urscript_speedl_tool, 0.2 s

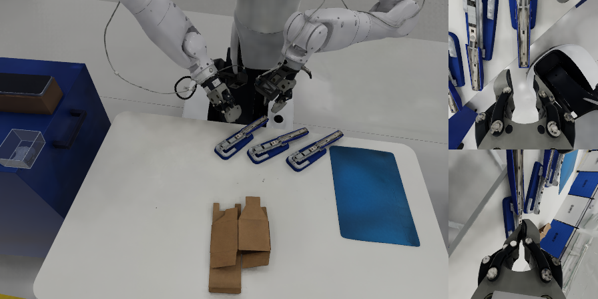R 48 660 602, 57 63 -53, 46 -78 -42, 0. L 170 663 661, -27 93 -24, -67 -1 74, 36. Camera 729, 2 81 59, 100 -3 0

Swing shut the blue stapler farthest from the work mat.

speedl(in_tool([0.002, -0.006, 0.009, 0.00, 0.00, 0.00]), a=5) # right
rq_move(255) # right
speedl(in_tool([-0.007, -0.004, 0.019, 0.01, -0.01, 0.00]), a=5) # left
rq_move(175) # left
